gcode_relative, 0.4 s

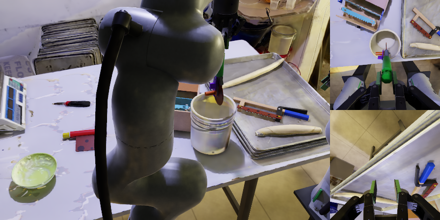R 447 -564 124, 27 31 -91, -76 66 -1, 40. L 392 -37 428, -2 1 -100, -4 -100 -1, 25. Camera -482 407 966, 74 -22 -64, -29 -96 -1

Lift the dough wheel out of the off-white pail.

T1 G91 G1 X-0.1 Y60.1 Z52.2 A-0.1 B5.2 C16.1 S46.1
T2 G91 G1 X-5.4 Y-20.0 Z5.3 A-2.8 B-2.9 C-28.1 S0.4
